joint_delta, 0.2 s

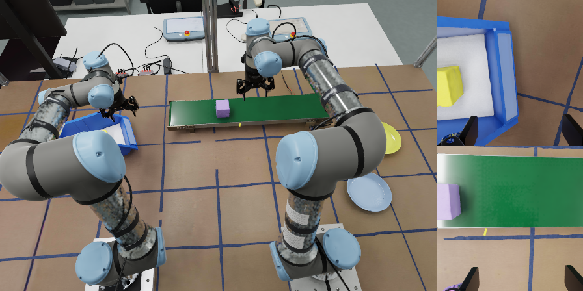R joints 97 -69 78 -95 -93 6, 604 -184 247, -6 -9 -99, 3 -100 9, 88. L joints -77 -105 -97 -68 91 -2, 585 378 182, -1 0 -100, 26 -97 0, 87. Camera -124 -11 1096, 51 -1 -86, -5 -100 -2

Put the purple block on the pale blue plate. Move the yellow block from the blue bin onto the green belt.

R562594419452538571500 L607518478508499573500
